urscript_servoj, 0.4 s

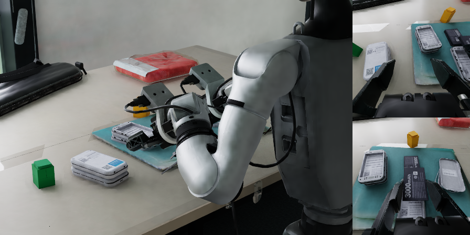R joints -29 4 28 -16 49 56 -72, 316 1 47, 81 1 -59, 3 -100 3, 47. L joints -3 33 1 -44 -66 61 47, 276 161 55, 83 0 -55, 0 -100 0, 74. Camera -626 849 550, 71 -60 -37, -65 -76 0
servoj([-0.5073, 0.0640, 0.4933, -0.2776, 0.8622, 0.9818, -1.2532]) # right
rq_move(107) # right
servoj([-0.0525, 0.5702, 0.0137, -0.7615, -1.1546, 1.0572, 0.8137]) # left
rq_move(23) # left

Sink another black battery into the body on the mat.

servoj([-0.4614, 0.0461, 0.5593, -0.3424, 0.8941, 0.9571, -1.3188]) # right
rq_move(141) # right
servoj([-0.0525, 0.5702, 0.0137, -0.7615, -1.1546, 1.0555, 0.8137]) # left
rq_move(22) # left
